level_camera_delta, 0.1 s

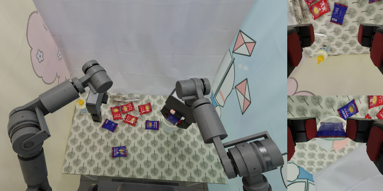R 174 1021 417, -11 99 12, -80 -16 57, 47. L -240 994 464, -12 99 8, -19 6 -98, 106. Camera 1261, 0 87 49, 100 0 0

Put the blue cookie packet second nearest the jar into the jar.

R504498504501500500489 L500500500
